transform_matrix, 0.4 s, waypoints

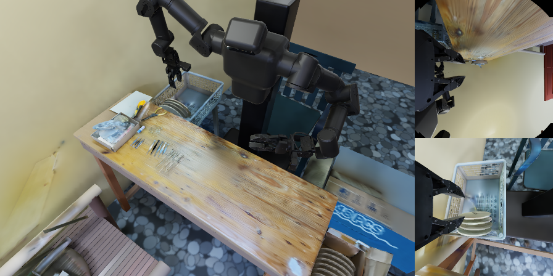R -66 -529 313, -18 -3 -98, 98 10 -18, 60. L 205 144 448, 46 -89 1, -1 0 100, 40. Camera 950 409 1343, -54 -37 -75, -56 83 0
right matrix: -0.101 0.978 -0.183 -0.066 0.995 0.098 -0.025 -0.529 -0.007 -0.185 -0.983 0.313; gripper: 0.060
left matrix: 0.887 -0.007 0.461 0.205 0.461 0.004 -0.887 0.144 0.004 1.000 0.006 0.448; gripper: 0.040

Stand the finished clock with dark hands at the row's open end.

done
